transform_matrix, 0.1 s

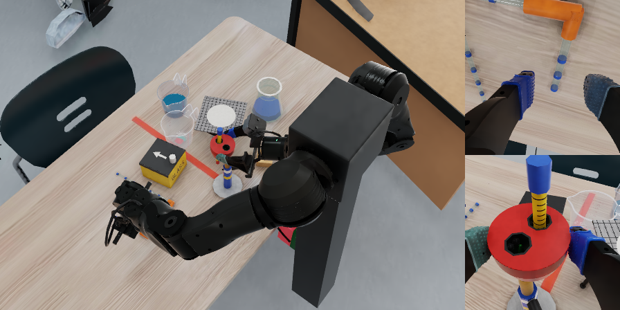R 275 -8 183, 86 42 -29, 44 -90 1, 62. L 361 243 61, 27 -6 -96, -23 96 -13, 41. Camera -186 544 1206, 35 -44 -83, -78 -63 1
right matrix: 0.253 0.441 0.861 0.275 0.132 -0.898 0.421 -0.008 0.958 0.007 -0.285 0.183; gripper: 0.062
left matrix: -0.935 -0.230 0.272 0.361 -0.256 0.965 -0.064 0.243 -0.247 -0.129 -0.960 0.061; gripper: 0.041

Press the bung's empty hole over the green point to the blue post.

right matrix: 0.302 0.441 0.845 0.270 0.150 -0.897 0.415 -0.010 0.942 0.001 -0.337 0.164; gripper: 0.021
left matrix: -0.934 -0.231 0.272 0.361 -0.257 0.964 -0.064 0.243 -0.247 -0.130 -0.960 0.061; gripper: 0.042
